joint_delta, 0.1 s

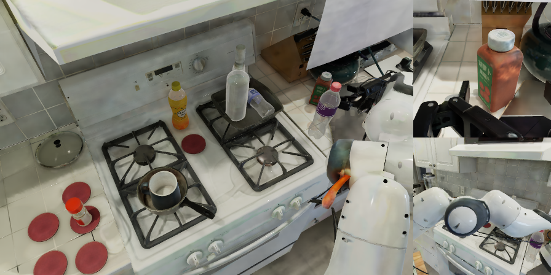R joints -24 54 -21 -76 104 117 61, 763 -393 118, 88 33 -35, 35 -94 -1, 86. Camera -4 260 959, 60 -11 -79, -18 -98 0

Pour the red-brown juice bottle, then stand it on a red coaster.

R500509504511504506506500
